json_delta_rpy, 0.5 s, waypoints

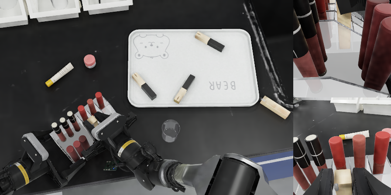R 352 84 84, 78 55 -30, 56 -83 -8, 19. L 312 167 27, 47 -78 -41, -85 -52 1, 93. Camera 0 8 968, 41 -7 -91, -17 -99 0

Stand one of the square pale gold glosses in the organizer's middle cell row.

{"right": {"position": {"x": -4.6, "y": -3.3, "z": 4.0}, "rotation": {"roll": -0.4, "pitch": -0.4, "yaw": 0.1}, "grip": 0.34}, "left": {"position": {"x": 0.1, "y": 0.0, "z": 0.2}, "rotation": {"roll": -0.1, "pitch": 0.1, "yaw": 0.1}, "grip": 0.84}}
